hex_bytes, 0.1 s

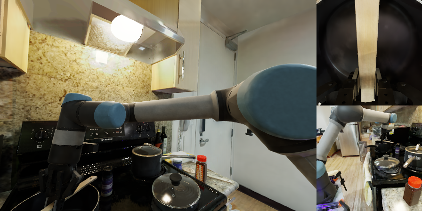R -265 271 338, -5 98 -21, 97 0 -23, 20. Camera 441, 0 -1 100, 100 -4 0

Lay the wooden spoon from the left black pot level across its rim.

80280180B800800800FFE
